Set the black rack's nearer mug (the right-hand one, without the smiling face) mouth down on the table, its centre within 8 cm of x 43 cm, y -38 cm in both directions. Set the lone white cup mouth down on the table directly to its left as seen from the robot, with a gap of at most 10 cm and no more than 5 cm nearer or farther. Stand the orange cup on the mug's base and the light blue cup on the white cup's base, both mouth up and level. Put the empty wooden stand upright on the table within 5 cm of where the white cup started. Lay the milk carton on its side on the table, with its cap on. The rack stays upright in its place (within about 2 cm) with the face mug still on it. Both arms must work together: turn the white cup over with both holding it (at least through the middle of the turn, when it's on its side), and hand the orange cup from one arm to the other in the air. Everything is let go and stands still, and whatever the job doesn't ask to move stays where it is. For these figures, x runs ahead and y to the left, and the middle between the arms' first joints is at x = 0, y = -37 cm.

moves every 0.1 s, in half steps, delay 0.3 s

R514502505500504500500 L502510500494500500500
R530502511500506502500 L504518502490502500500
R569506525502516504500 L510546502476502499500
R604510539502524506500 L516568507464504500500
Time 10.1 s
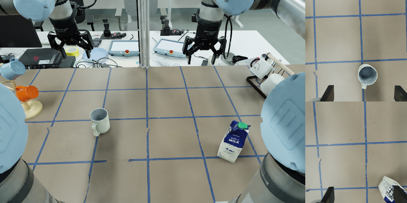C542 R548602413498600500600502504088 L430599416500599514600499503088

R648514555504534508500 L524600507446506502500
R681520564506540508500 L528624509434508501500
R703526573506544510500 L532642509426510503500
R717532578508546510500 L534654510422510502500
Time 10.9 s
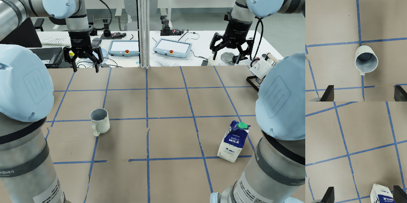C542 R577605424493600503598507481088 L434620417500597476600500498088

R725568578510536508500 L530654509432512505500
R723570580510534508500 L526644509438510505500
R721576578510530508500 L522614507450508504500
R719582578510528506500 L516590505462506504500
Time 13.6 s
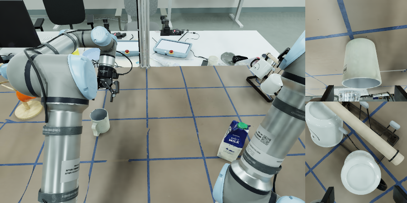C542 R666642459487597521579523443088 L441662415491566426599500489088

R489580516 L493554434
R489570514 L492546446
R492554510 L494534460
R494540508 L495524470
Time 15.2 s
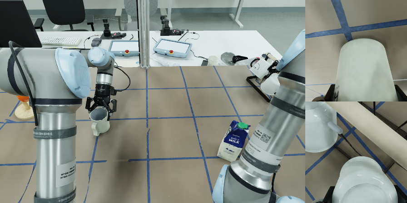C542 R664660462488597521579522443085 L439674401492567426599500489081

R507368470 L495372480525524477490
R500358462 L493360472533532469490
R462372450498504500490 L494352464542542464490
R429390441496506500490 L492348460548548460490
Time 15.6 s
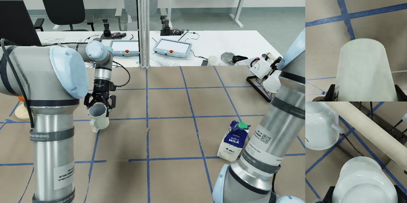C542 R665650460488597520579522443085 L439664400492570429599497485081

R379424428492508502490 L492352456552554460490
R338454419490510502490 L492356456554556462490
R308478411488510501490 L492364454554560466490
R290494406488510499490 L492370454555562470490
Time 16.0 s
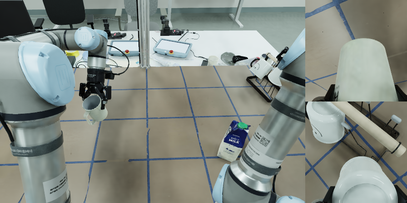C542 R660636454488597520578521441085 L438646396492582444593486467081

R282506404488508499490 L492386458551560474490
R278512402488506497490 L492398460547556480490
R278518402488504497490 L493422468539546486490
R276522402488502497490 L495442476531536489490
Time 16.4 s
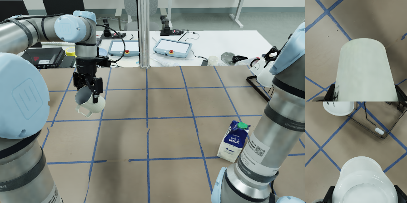C542 R637633444488598515575519437085 L437630391494594466580484442081

R276526402490500496490 L497462484520522493490
R276530402490498496490 L498478490512514497490
R278534402490494496490 L498488494506506498490
R278538402490492496490 L500494498
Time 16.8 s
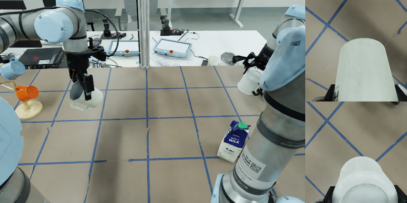C542 R610636433489599510575515435085 L437621387495598482567490426081

R280542402492488494490 L500496498
R280544402492486494490
R280548402494484492490
R280550402494484492490
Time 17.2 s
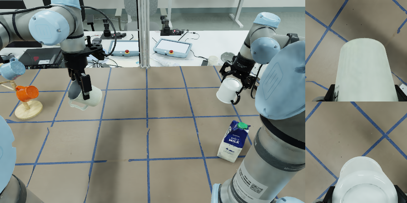C542 R583640421491599506577511437085 L437620386495599484565491424081

R280554404494482492490
R282558404496480492490
R282564404496480492490
R284568404496480492490
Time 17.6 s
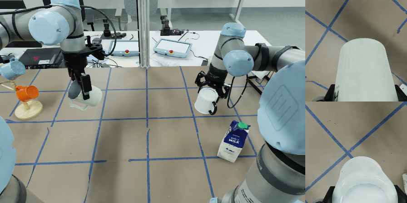C542 R556646410494600502581507442085 L437620386495599484565491424081

R300576411498480492490
R318586418498482492490
R357592435500486494490
R390596449500490494490
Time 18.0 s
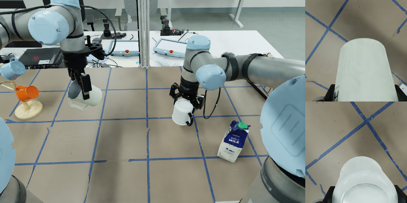C542 R530654399497600500586503448085 L437619386495599484565491424081

R429584467500494496490
R459572480
R478550489
R490532494
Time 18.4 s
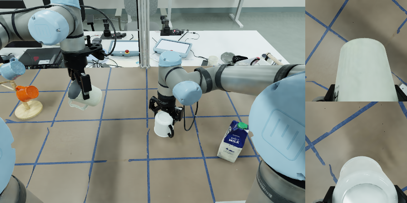C542 R513665392499600500588501453085 L437619386495599484565491424081

R496518496
R498508498
R500504498
hold
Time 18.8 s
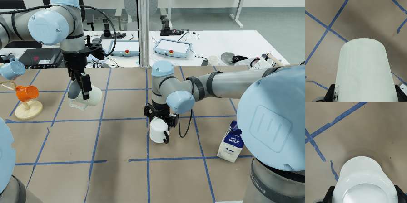C542 R511670391500600500589500454085 L437619386495599484565491424081

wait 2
R500506498
R500512498
R500522498
R500530498
R500534500
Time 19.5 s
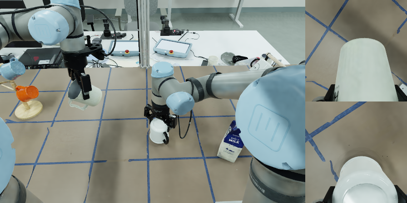C542 R511671390500600500589500454085 L437619386495599484565491424081

R500536500
R500530500
R500522500
R500514500500498500514
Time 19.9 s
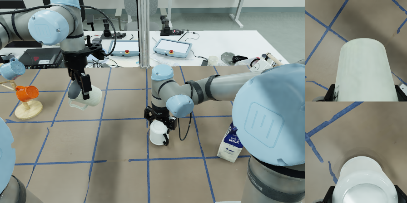C542 R511675390500600500589500454085 L437620386495599484565491424081

R500508500
R502506498
R502506498
R502496496
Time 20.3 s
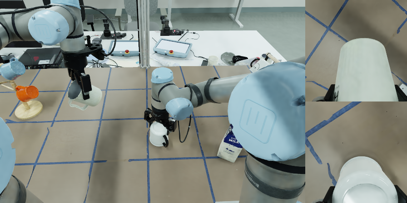C542 R511677391500600501589500454085 L437620386495599484565491424081

R500482498
R500458500
R500432500
R500406504496500500500 L510500502
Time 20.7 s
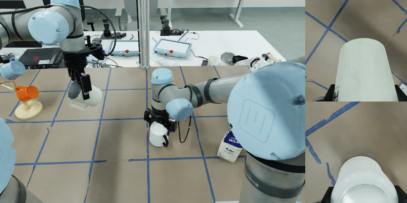C542 R511677390500600500589500455088 L437620386495599484565491424081

R502388504492500502500 L518498505
R505380512478498503500 L547496512500504500490
R509380518464496504500 L575494517
R515386529444496509500 L613492525
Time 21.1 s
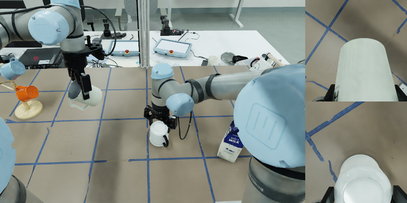C542 R511669390500600499589499455088 L437620386495599484565491424081

R520392537427496515500 L645490531500506500490
R524398543415500524500 L667488536
R526402549407502530500 L680486538
R526404551404508540500 L688486539
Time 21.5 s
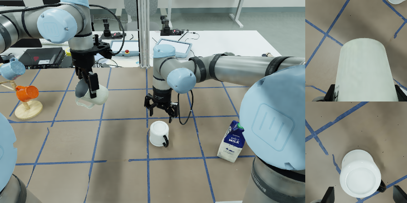C542 R512656393498598482590494457088 L447619389495599485563491423081

R526406555404514544500 L692486539
R525408557406522550500 L692486539
R525412559409530554500 L694488539500498500490
R525416559413538558500 L681488536
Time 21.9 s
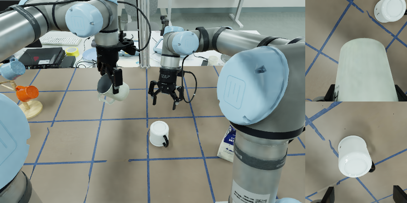C542 R515646398488586450591489459088 L465617393494599485562492422081

R525420561417544558500 L667490532498496500490
R527424563421552558500 L633492524
R527428565425558559500 L603494519
R525434563434560553500 L568496511
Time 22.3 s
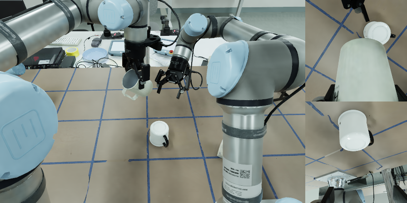C542 R518634405463552423587492452088 L490616399494599485563492422081

R523442561440560547500 L540498506
R520456551452550536500 L522498503
R516466541465540526500 L510500500
R511480529477528517500 L506500500
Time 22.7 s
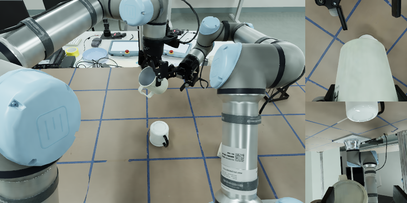C542 R520627411439520423578494437088 L501615401494599484563491423081

R507488516486516509500
R504494510492510506500
R502496504496504502500
hold
